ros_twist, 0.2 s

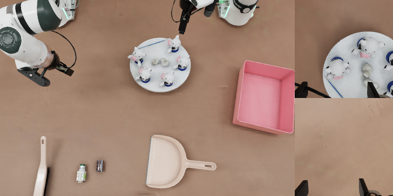R 432 -356 219, -26 0 -97, -52 -85 14, 77. L 263 169 273, 5 -3 -100, 96 -29 6, 89. Camera 871 32 1047, -34 -2 -94, 0 100 -2

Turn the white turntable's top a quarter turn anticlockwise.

right_twist: {linear: {x: 0.000, y: 0.000, z: 0.000}, angular: {x: 0.00, y: 0.00, z: 0.00}}
right_gripper: {position: 0.078}
left_twist: {linear: {x: -0.001, y: -0.002, z: -0.001}, angular: {x: 0.00, y: 0.00, z: 0.00}}
left_gripper: {position: 0.089}
